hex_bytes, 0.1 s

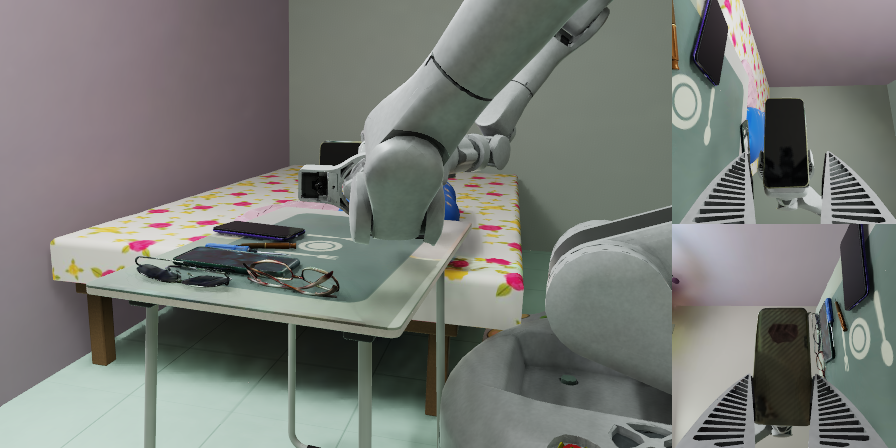R 75 107 978, -67 0 -74, 0 100 0, 66. L 47 105 897, -2 0 100, 1 -100 0, 83. Camera 235, 0 21 98, 100 -1 0

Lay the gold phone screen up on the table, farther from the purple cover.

8007F580B8008008008AB82B7F98648008008004D7
